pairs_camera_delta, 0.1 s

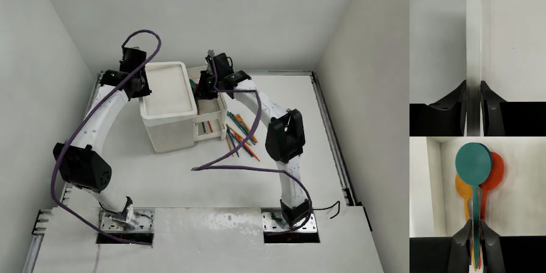R -31 -168 977, -55 -8 83, 83 9 56, 6. L -240 -170 890, -18 -25 95, 97 -21 13, 15. Camera 950, 0 -50 -87

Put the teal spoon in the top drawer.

R: position x=+0 y=-2 z=-5 rotation rx=+1.9 ry=+1.2 rz=+1.0 grip=+15 | L: position x=+0 y=+2 z=+7 rotation rx=-1.3 ry=+0.1 rz=-0.3 grip=-15
